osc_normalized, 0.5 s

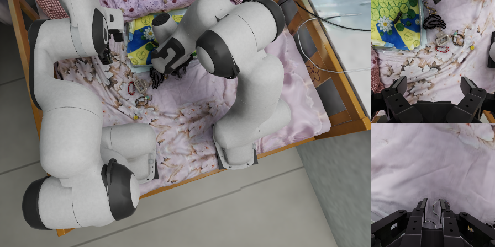R 322 -31 39, -29 -17 -94, -50 86 0, 19. L 335 220 339, -1 2 -100, -100 3 1, 85. Camera -102 9 1214, 15 -2 -99, -14 -99 0

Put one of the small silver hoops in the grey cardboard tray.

[0.000, 0.002, -0.044, 0.000, 0.000, 0.000, 0.54, 0.000, 0.000, 0.000, 0.000, 0.000, 0.000, -1.00]
